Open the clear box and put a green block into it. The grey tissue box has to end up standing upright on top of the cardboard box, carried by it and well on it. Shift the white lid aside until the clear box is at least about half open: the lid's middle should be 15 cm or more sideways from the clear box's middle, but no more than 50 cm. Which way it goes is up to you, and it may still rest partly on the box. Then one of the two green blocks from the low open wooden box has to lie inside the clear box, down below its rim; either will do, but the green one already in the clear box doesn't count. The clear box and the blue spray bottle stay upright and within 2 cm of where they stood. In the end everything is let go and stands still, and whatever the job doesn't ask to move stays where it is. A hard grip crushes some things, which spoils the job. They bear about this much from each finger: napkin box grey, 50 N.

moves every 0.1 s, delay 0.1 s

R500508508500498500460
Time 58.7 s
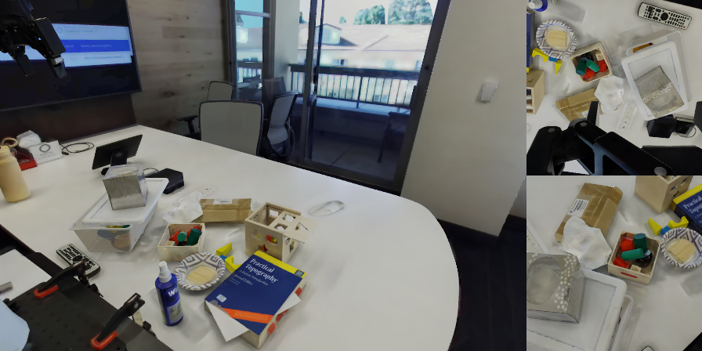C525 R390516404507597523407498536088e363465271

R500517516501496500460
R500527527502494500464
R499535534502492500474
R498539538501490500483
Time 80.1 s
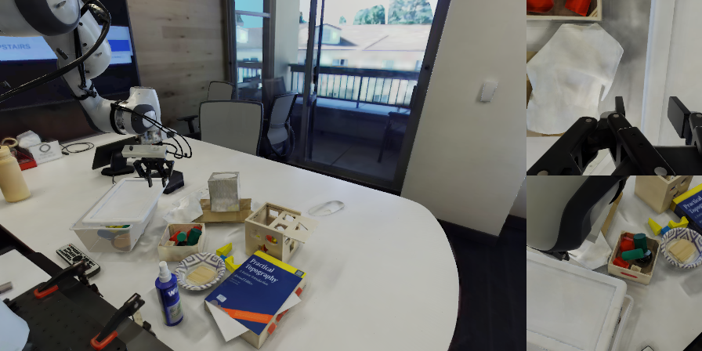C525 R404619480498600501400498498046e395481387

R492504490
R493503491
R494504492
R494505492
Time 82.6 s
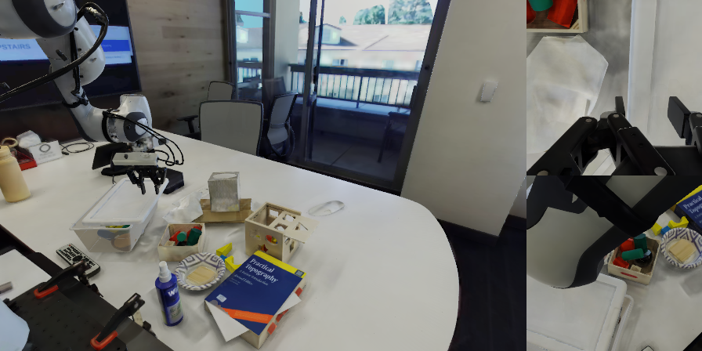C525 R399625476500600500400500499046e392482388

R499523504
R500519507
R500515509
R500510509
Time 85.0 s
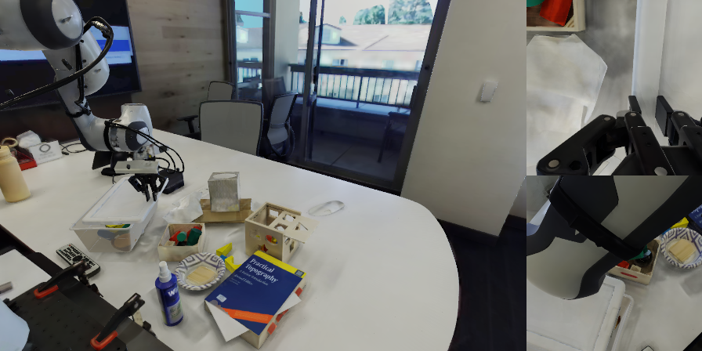C525 R398630478500600501400500498021e391487391

R470479530
R469485531
R468492534498501500490
R469498537
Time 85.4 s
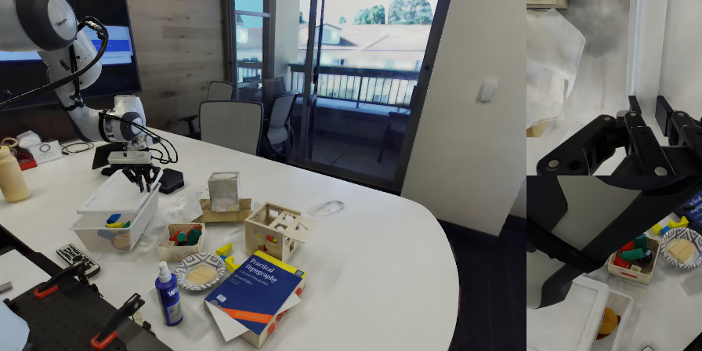C525 R390625486500600501400500498021e388488392

R471500537
R473500537
R476499534
R480498530499501501490
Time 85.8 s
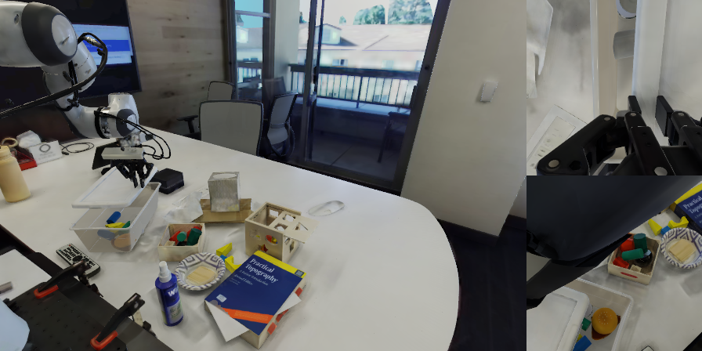C525 R381626495500600501400500499021e384495395

R483498526
R487497522
R491496516
R493498513
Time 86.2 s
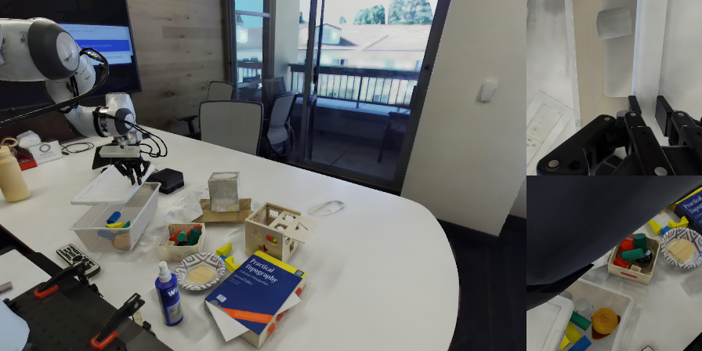C525 R376627502500600501400500499021e382502397

R494499510
R495500509
R494501508
R494501508
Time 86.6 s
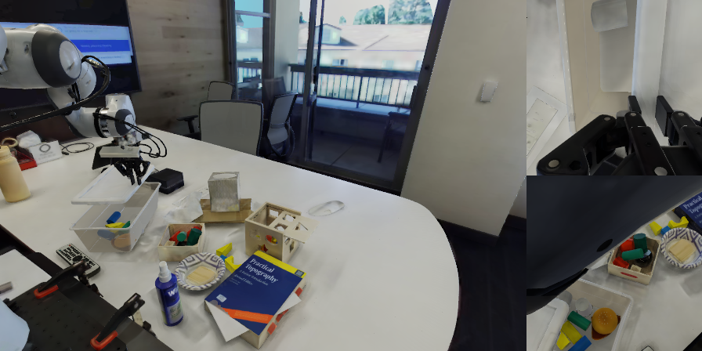C525 R374628504500600501400500500021e381505398

R494501508
R495499507
R497497505
R498494504
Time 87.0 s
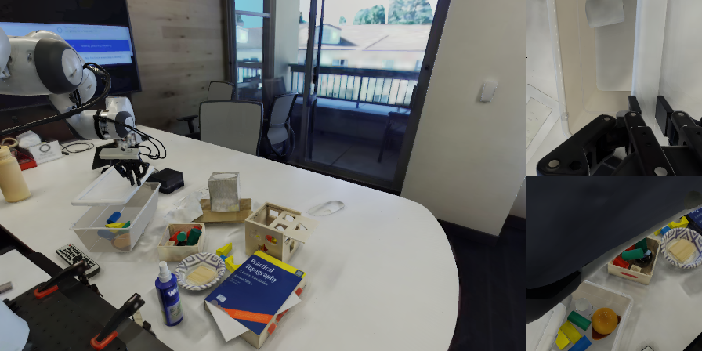C525 R373630505500600501400500500021e381508399

R499493502
R499492502
R499492501
R499492501
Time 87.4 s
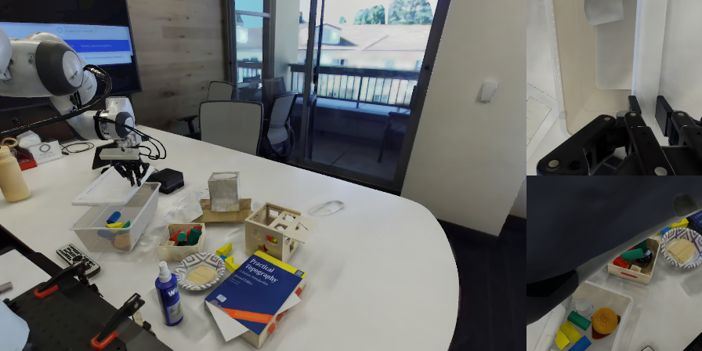C525 R373630506500600501400500500021e381509399

R499493501
R499493501
R499493501
R499493501
R499493501
R499493501
R499495501
R499498500
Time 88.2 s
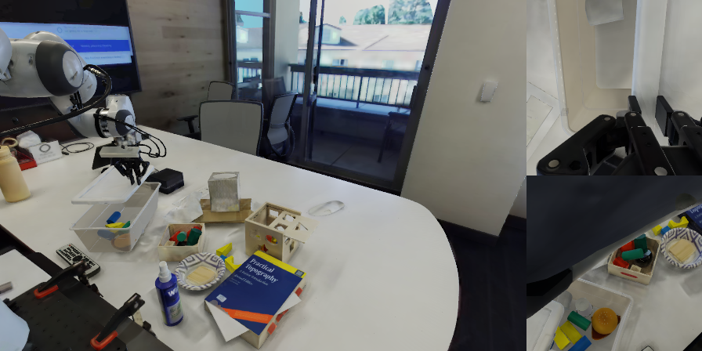C525 R373629506501600500400501500021e381509399

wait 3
R499502500
R499504501
R499506502
R500507502
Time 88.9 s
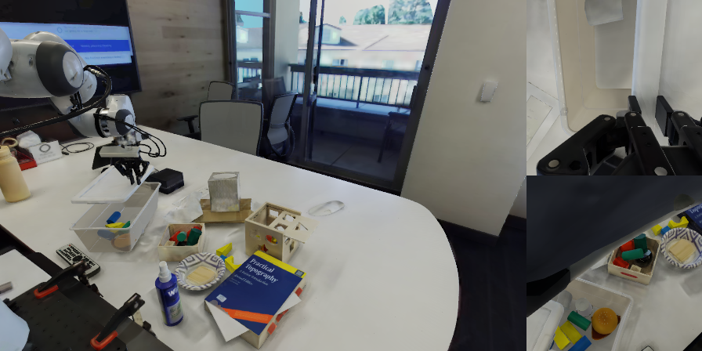C525 R373629506500600500400500500021e381509399

R500508503
R500508503
R500505503
R500503503
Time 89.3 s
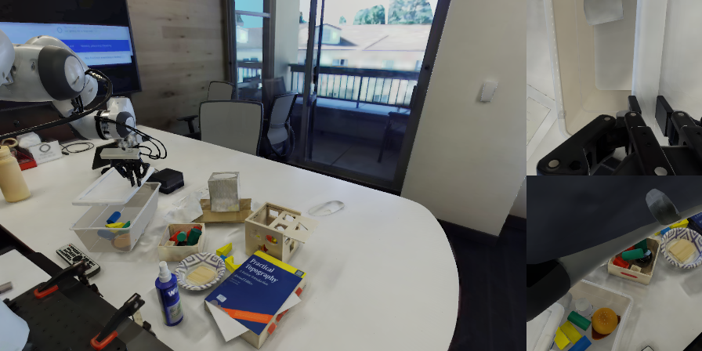C525 R373631506500600500400500500021e381511400

R500502502500501500520
R500502501500501500520
R500502500500501500520
R500502500500500500513
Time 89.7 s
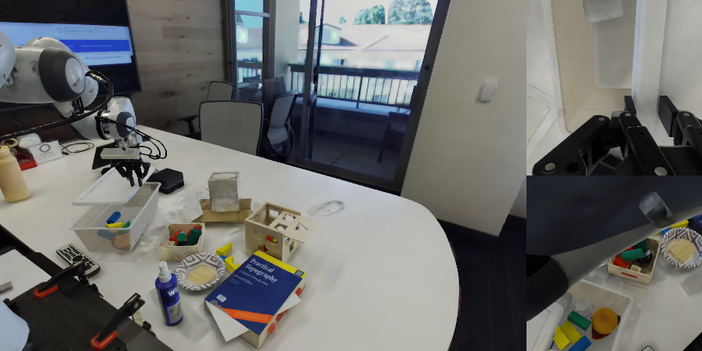C525 R373631507500600500400500500034e381512400

R500502500
R500502500
R500502499
R500502499
R500502499
R500502499
R500502499
R500502499
R500489500
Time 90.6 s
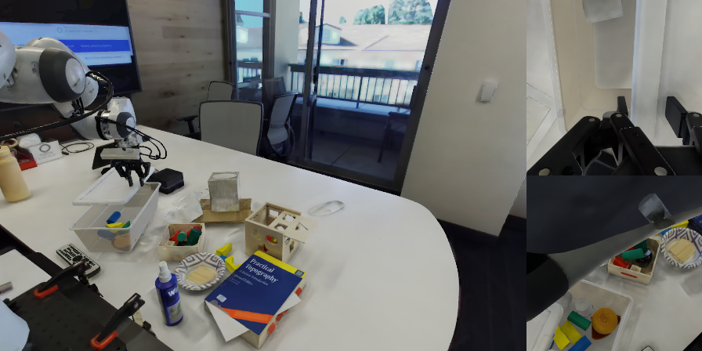C525 R373631507500600500400500501042e381512400

R500476500
R513466490500504500518
R525459478499509500518
R536466465499513500514
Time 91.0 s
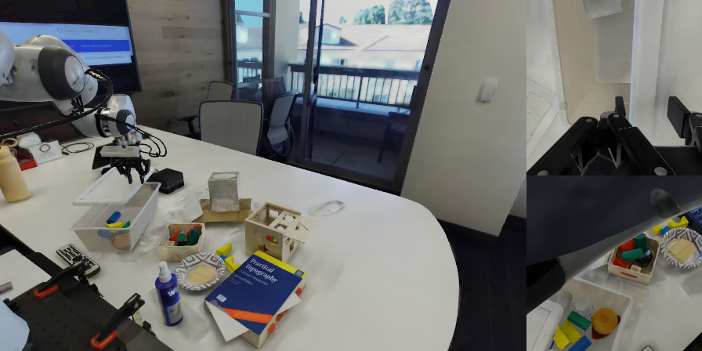C525 R374627508500600501400500503055e382508399

R543476456498514500505
R543485453499515501500
R531491460500512501500
R530494461501512501500
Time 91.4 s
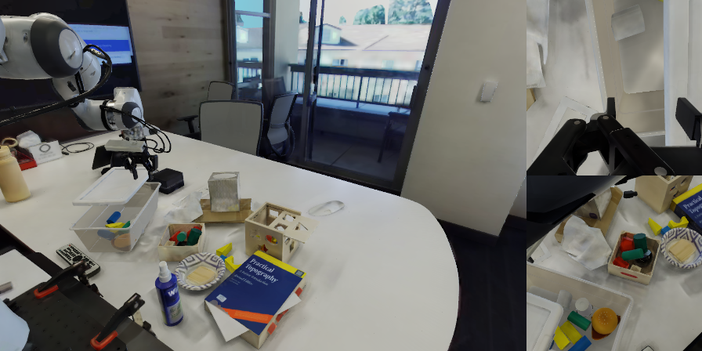C525 R385622500501600499401501514060e385499396

R530493461502513501500
R533493459502514501500
R528491465502512501500
R530490464502512501500
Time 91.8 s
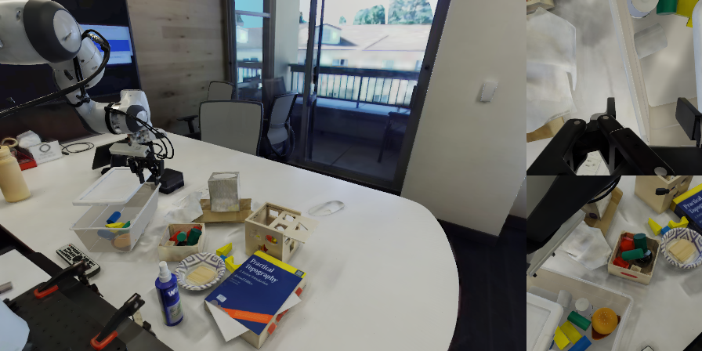C525 R395623491501600498404501527060e388491393

R531490463502513501500
R534491460502515501500
R528491466502512501500
R529491465502513500500
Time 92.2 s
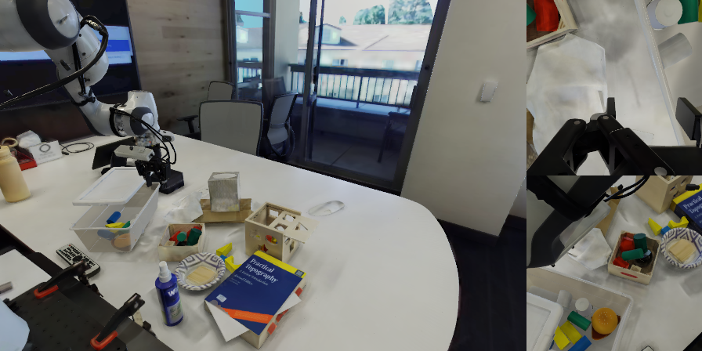C525 R403623484500600498407501536060e391487391

R530491464502514500500
R534491461502515500500
R527491467502512501500
R529492466502512501500
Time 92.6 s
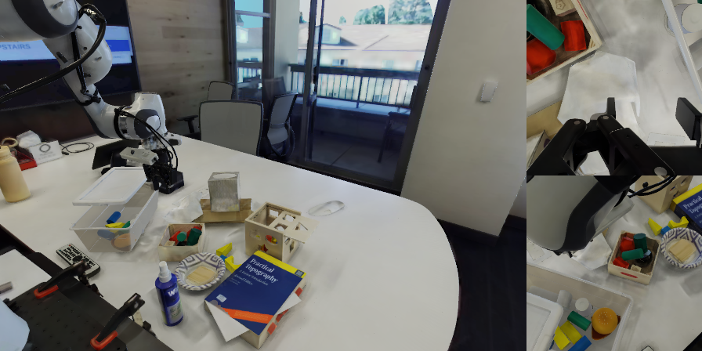C525 R412623476501600497412502547060e393483388

R531493466503513501500
R535494463503515500500
R528494468503513500500
R528496467502510500500
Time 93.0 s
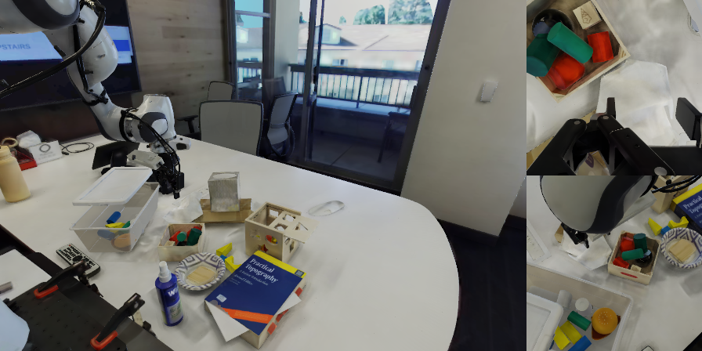C525 R422623467500600497419502558060e397479385

R528499467503508500500
R532502464503507500500
R527501469503505500500
R528503469502503500500
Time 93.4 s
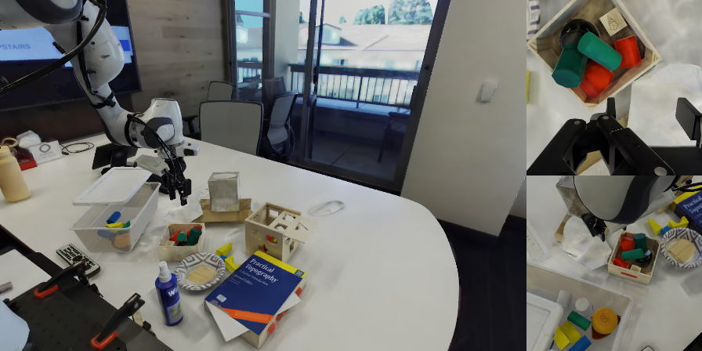C525 R429625460500600498423502563060e400478384

R526503472
R525504473
R523504475503500500500
R519503479503499500500
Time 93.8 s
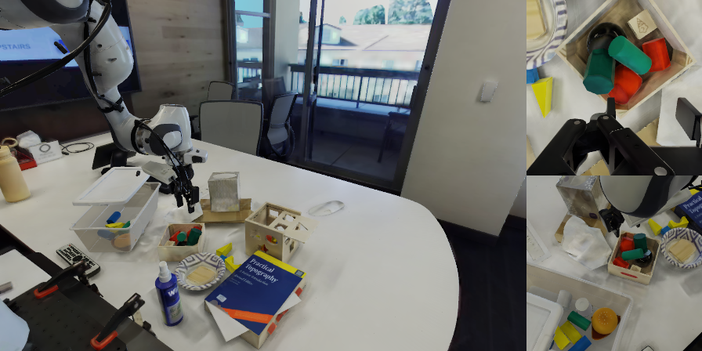C525 R438628453500600497424502565060e404478383

R515502482503499500500
R512502485503499500500
R509502488503499500500
R508502489503499500500
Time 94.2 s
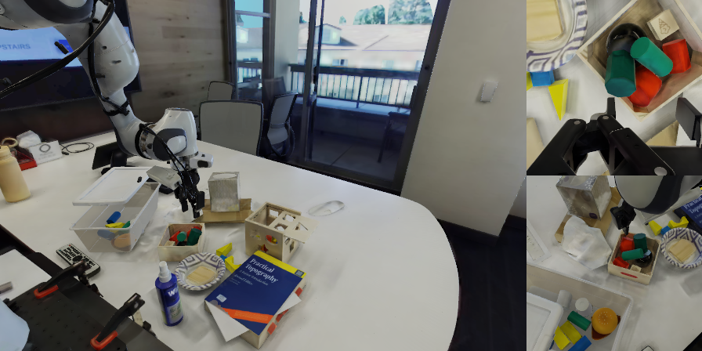C525 R442630449500600497424502565060e406478382

R508502490503499500500
R508503490503499500500
R509503490503500501500
R507503491503500501500
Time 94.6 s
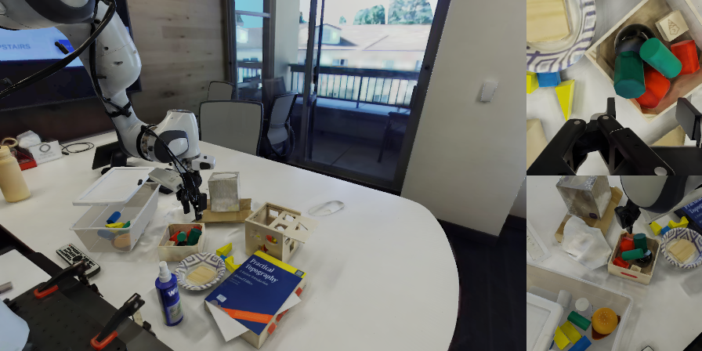C525 R443630447500600497424502565060e407478382

R505502493503500500500
R503501495503499500500
R501500496503499500500
R501499496503499500500
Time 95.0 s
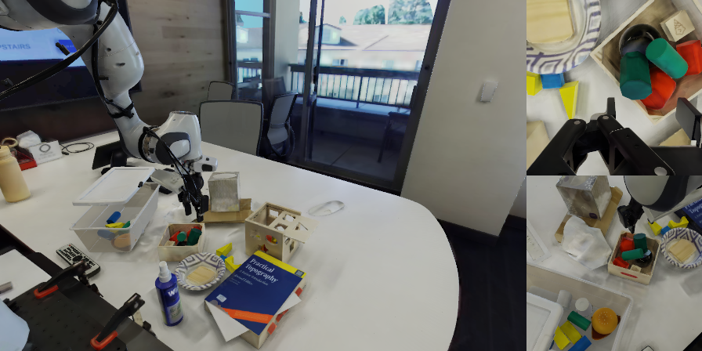C525 R445631446500600497424502565060e408478381

R502499496503499500500
R502499495503499500500
R502499495
R502499495
R502499495
R502499496
R502499495
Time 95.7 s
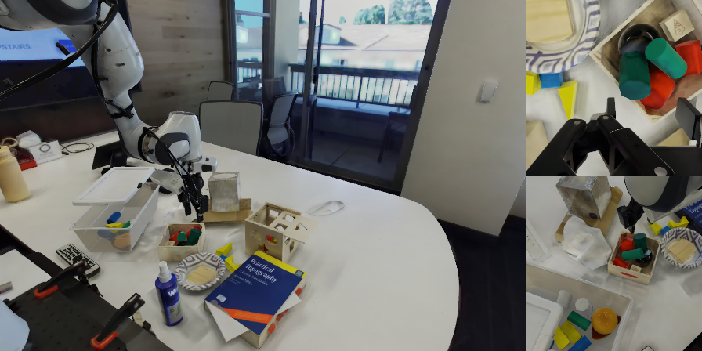C525 R445631446500600498424501565060e408478381

R501498496
R500497498
R499496499
R499496499
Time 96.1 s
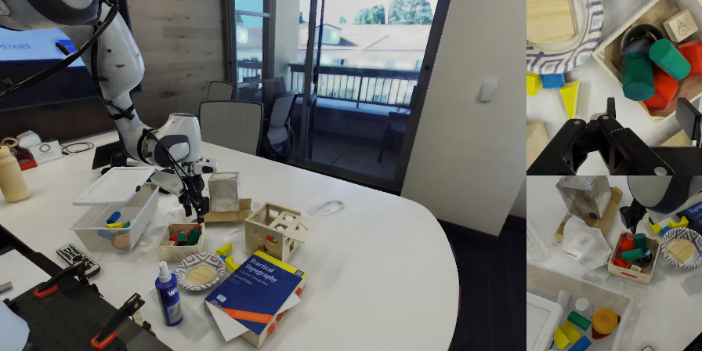C525 R445632446500600499424500565060e409478381

R499496498
R500496498
R500496498
R500496498
R500496498
R500496498
R499506499500498500500
R499516500500496500500
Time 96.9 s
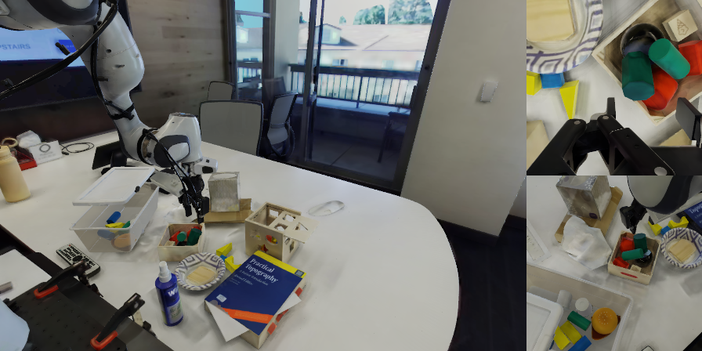C525 R445632445500600500423500564060e409479381

R499527501500494500500
R500537502500493500500
R502539503500494499500
R503536505500495499500
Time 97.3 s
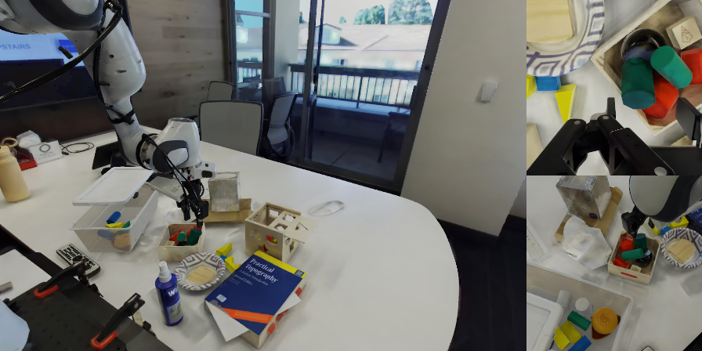C525 R444637444499600500420499560060e410481383

R504531507500497499500
R504526509
R505519509
R505514508
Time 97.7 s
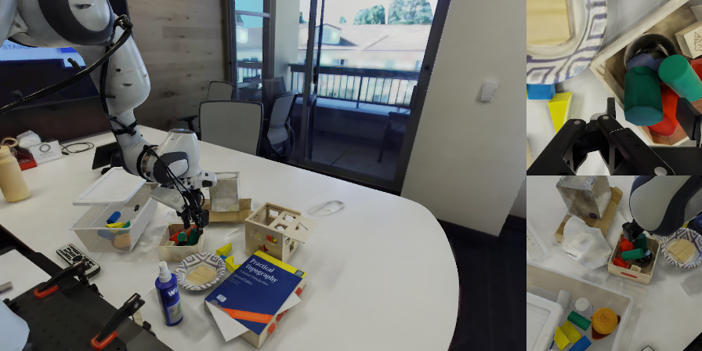C525 R444643444500600500419500558060e412485385

R505511508
R504509507
R504508507500499500460
R504508506500499500460
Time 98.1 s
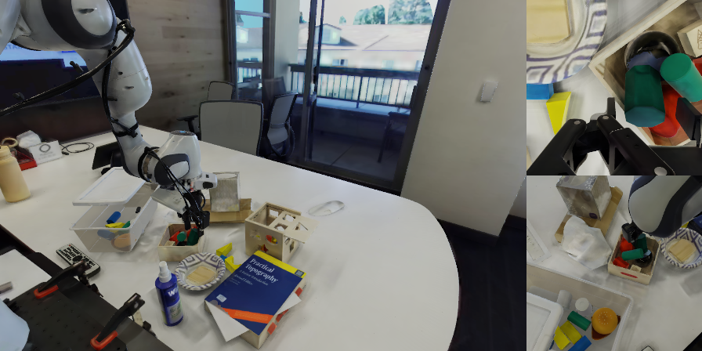C525 R444644444500600500419500558058e412487386

R504508506500499500460
R504508506500499499460
R503508506499499499462
R503508506499499499462
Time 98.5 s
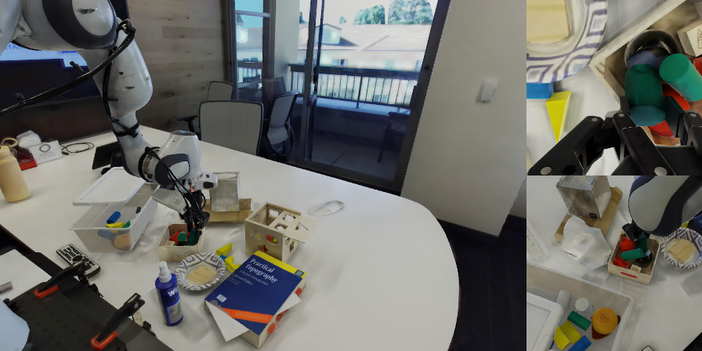C525 R444644444499600500419499558038e412487386

R503508506499499499462
R503508506
R503508506
R503508506
R503508505
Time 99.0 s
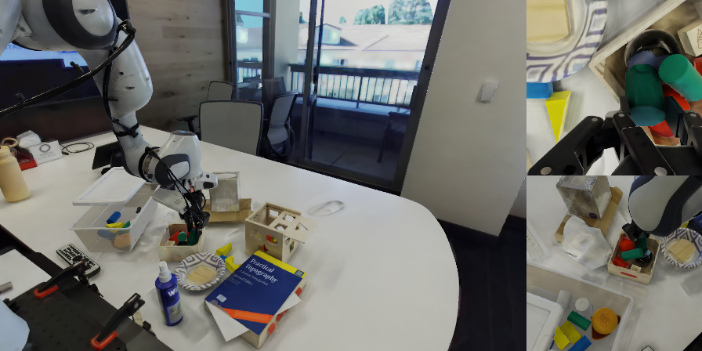C525 R444644445499600500418499558038e412487386

R503498505
R504487504
R503472502
R503460500
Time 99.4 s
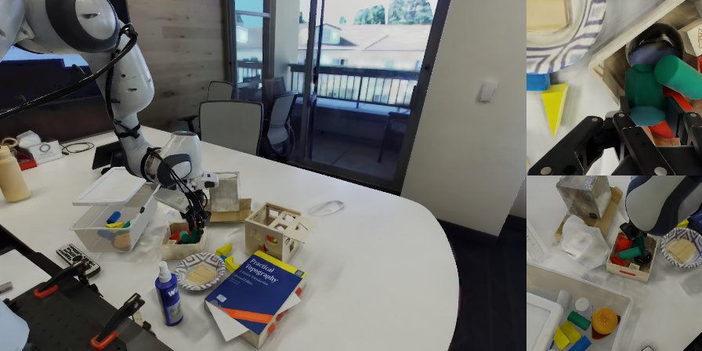C525 R445645447500600501418500557038e413487386

R499440497
R496424493
R476422489498503501490
R457425485498505501490
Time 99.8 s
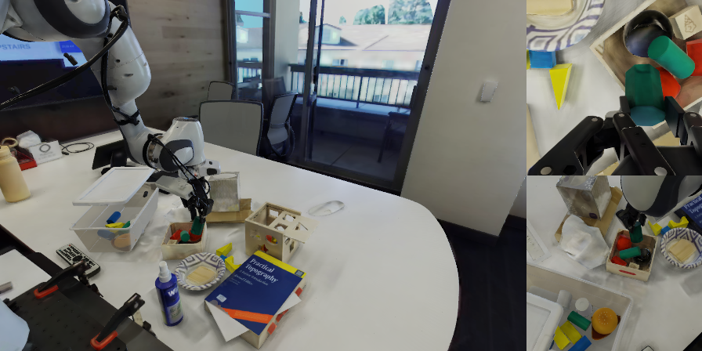C525 R447630451501600501417500556038e409480382

R444447482498505501490
R439467481498505500490
R441482480498505500490
R459490481498505500490
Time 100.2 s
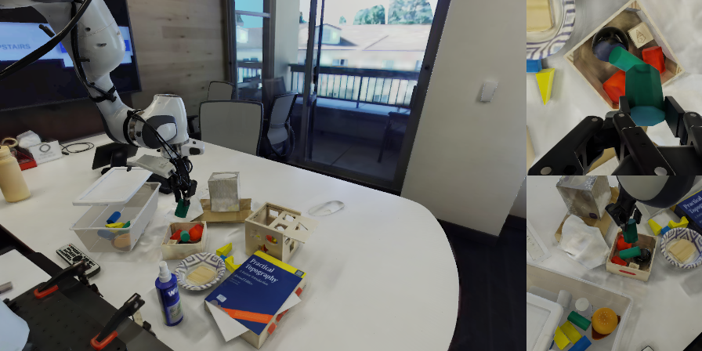C525 R433619452500600502418499558038e402471377

R464492484498505499490
R465492487499505499490
R459491490500506499490
R466491490500505499490
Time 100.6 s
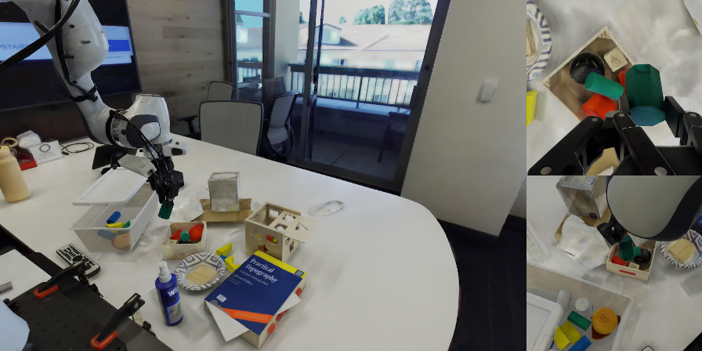C525 R419620451499600499420500560038e396469376

R463490491501505499490
R462490491501505499490
R458490491501505499490
R467490490501505499490
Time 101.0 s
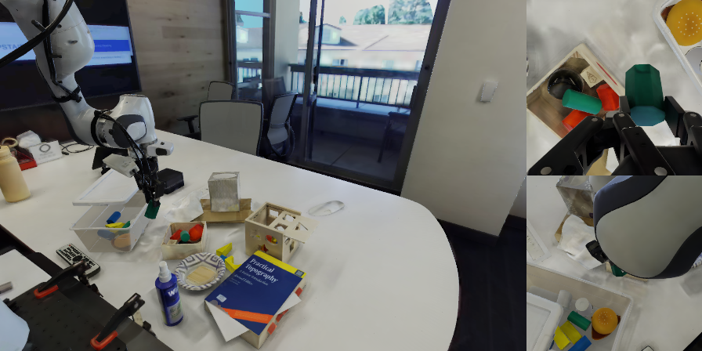C525 R408620452499600499422500562038e392469377

R464490491501505499490
R463491491501505499490
R458491492501505499490
R467491491501504499490
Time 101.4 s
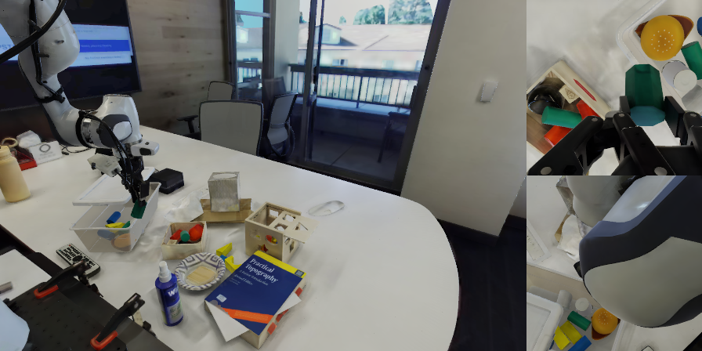C525 R395620453499600499423500564038e386468377

R465491491501505499490
R463493491501505499490
R459493492501505499490
R468493492501505499490
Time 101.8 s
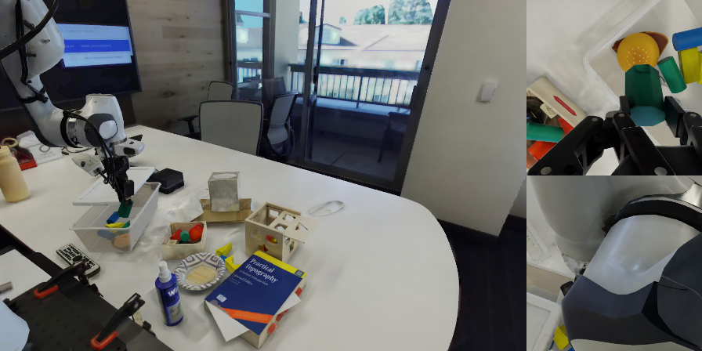C525 R383620453500600499425500566038e381468376

R468493493501505499490
R471494494501505499490
R473494496501505499490
R475494497501504499490
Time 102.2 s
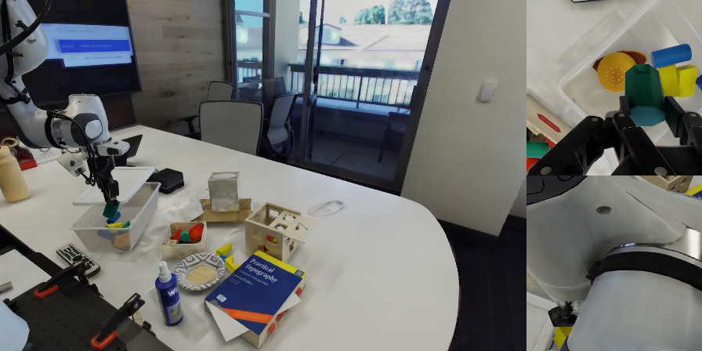C525 R374620453500600499426500568038e377468376

R480494498501504499490
R485495498501504499490
R489496498500503499490
R492497498500503499490
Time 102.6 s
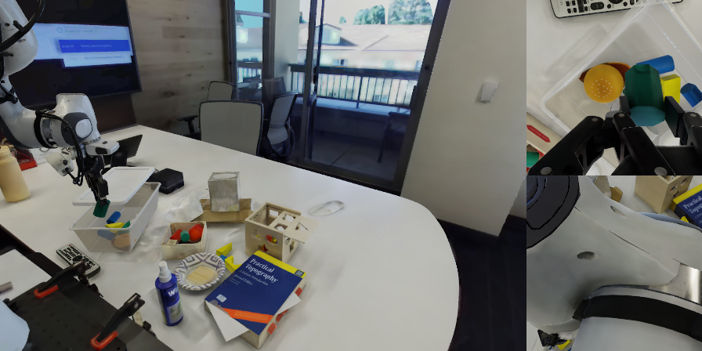C525 R366619453500600500427500569038e374468376

R493497498500503499490
R493498497500503499490
R492498497500503499490
R492498497500503499490
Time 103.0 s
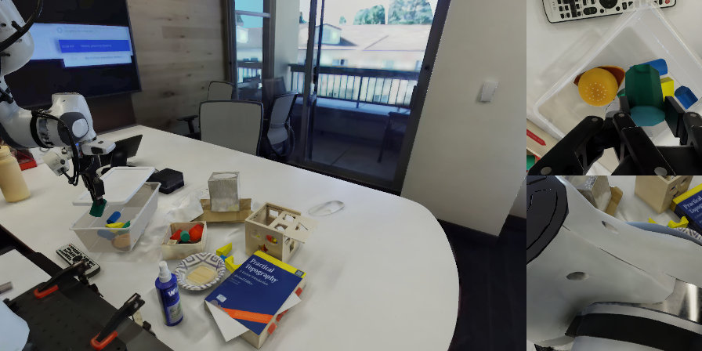C525 R363619453500600500428500569038e372468375

R495498497
R499498497
R501497497
R503497497
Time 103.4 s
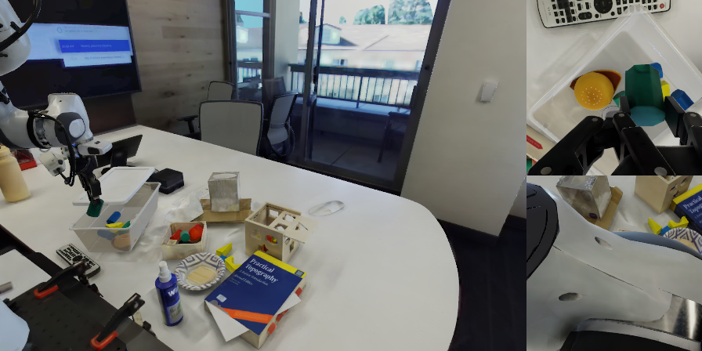C525 R361619453500600500428500569038e371469375

R503497497
R502497497
R502497497
R502497497
R502497497
R502497497
R502498496
R501498496
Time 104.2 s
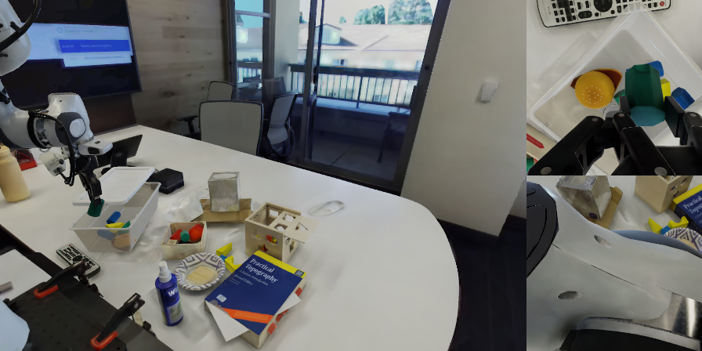C525 R362619454500600500429500570038e371469375

R500498496
R501498496
R501498496
R501498496
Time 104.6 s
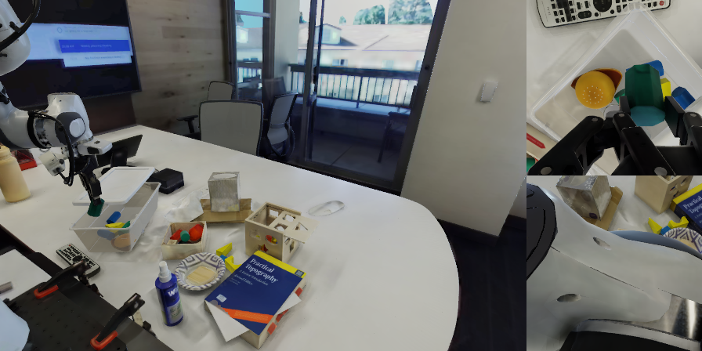C525 R362619454500600500429500571038e371469376

R501509496
R501520496
R501535496
R500546499
R498540502
R497543504
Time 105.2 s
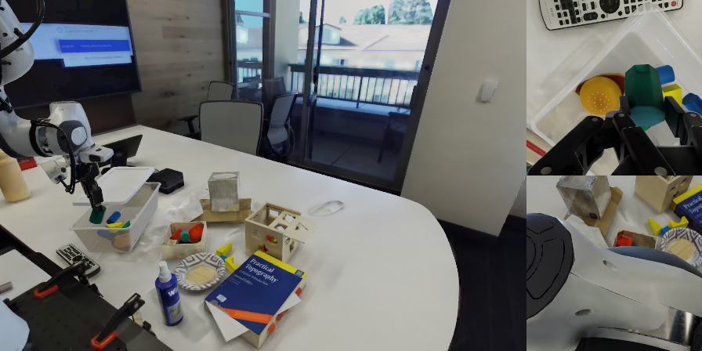C525 R363628451502600499429502571038e370473379

R496545507
R495535508
R496534508501501503490
R496531508501501503490
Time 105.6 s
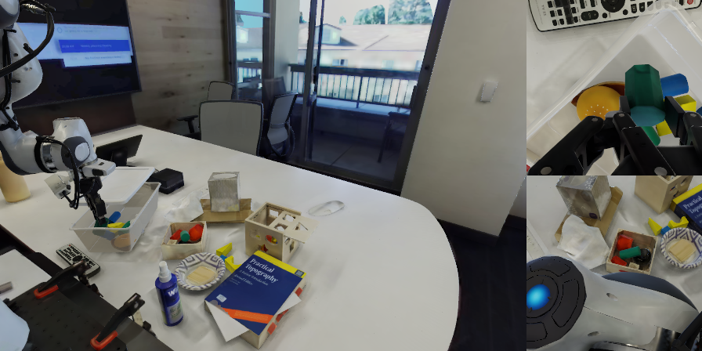C525 R363637451503600499429503570038e368480384

R496527507501501503490
R496525507501501503490
R496523506502501503490
R495522506502501503490
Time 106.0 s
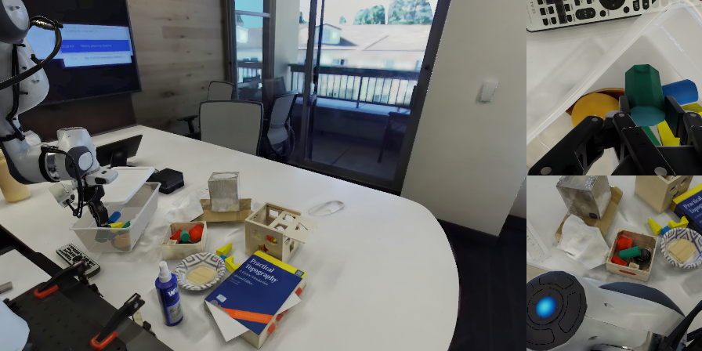C525 R363645451503600498429503570038e368485388

R496516506502501503490
R496511506501501503490
R496506506501502503490
R496506505501502503490
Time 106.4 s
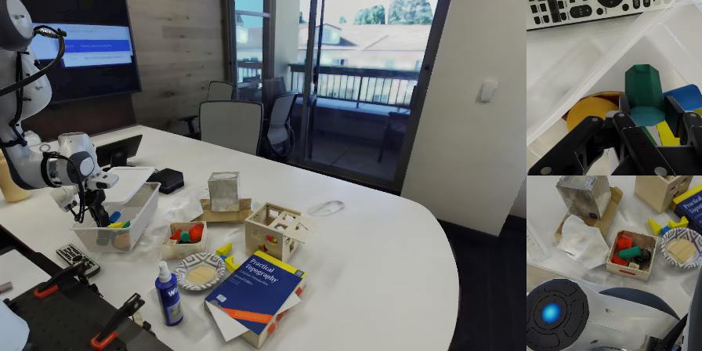C525 R363648452503600499429503570038e367488390

R496506503501502503514
R496506503501502503510
R496506503501501503510
R496506503501501503500
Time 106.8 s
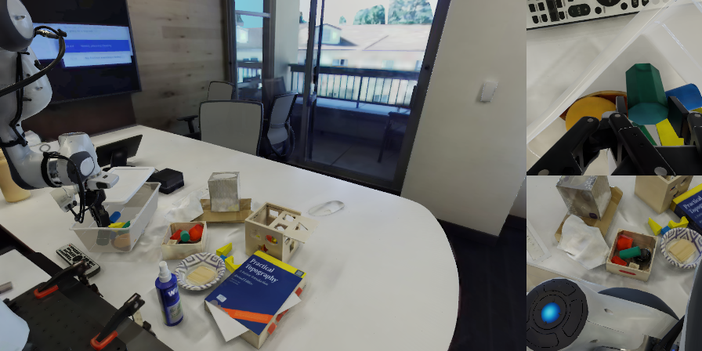C525 R363648452503600499429503570046e367488390

R497505503501501503500
R497504503501501503500
R497504503501501503500
R497504504501501503500
